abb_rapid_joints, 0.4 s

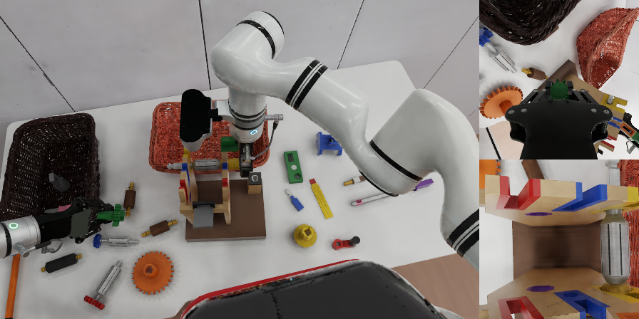R joints 88 112 -97 -35 -133 -97 140, 404 -35 179, 2 1 -100, 99 -16 2, 35. L joints -23 -65 135 58 34 55 -194, 370 268 136, 31 -65 -69, 66 -38 65, 22. Camera 112 38 792, 44 -10 -89, -21 -98 0
T_ROB_R: MoveAbsJ [88.1,111.6,-96.6,-34.7,-133.4,-96.9,140.1], vmax, fine, tool0;
T_ROB_R: g_MoveTo 34.8;
T_ROB_L: MoveAbsJ [-23.1,-64.8,134.5,57.9,34.4,55.2,-193.9], vmax, fine, tool0;
T_ROB_L: g_MoveTo 22.1;

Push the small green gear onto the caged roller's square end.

T_ROB_R: MoveAbsJ [87.9,111.5,-96.4,-35.3,-133.2,-96.9,140.1], vmax, fine, tool0;
T_ROB_R: g_MoveTo 0.0;
T_ROB_L: MoveAbsJ [-29.3,-69.0,135.2,52.7,31.7,57.8,-200.4], vmax, fine, tool0;
T_ROB_L: g_MoveTo 0.0;
